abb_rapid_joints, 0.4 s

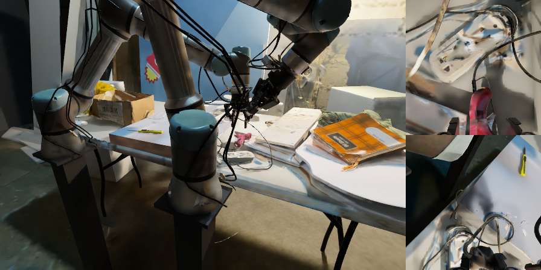R joints 36 -103 121 -77 -72 -11, 308 -358 230, -5 59 -81, 75 55 36, 27. L joints 31 -52 78 -116 -100 -64, 440 -272 106, -15 -9 -98, -8 99 -8, 52. Camera -420 -549 437, 81 43 -39, 47 -88 0
T_ROB_R: MoveAbsJ [36.2,-102.7,121.4,-76.8,-72.3,-10.6], vmax, fine, tool0;
T_ROB_R: g_MoveTo 27.5;
T_ROB_L: MoveAbsJ [31.0,-51.5,77.6,-116.2,-100.3,-63.5], vmax, fine, tool0;
T_ROB_L: g_MoveTo 51.6;

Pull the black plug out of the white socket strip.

T_ROB_R: MoveAbsJ [36.2,-102.9,120.9,-76.2,-72.3,-10.6], vmax, fine, tool0;
T_ROB_R: g_MoveTo 0.1;
T_ROB_L: MoveAbsJ [30.6,-50.8,76.3,-115.0,-98.9,-61.3], vmax, fine, tool0;
T_ROB_L: g_MoveTo 52.1;
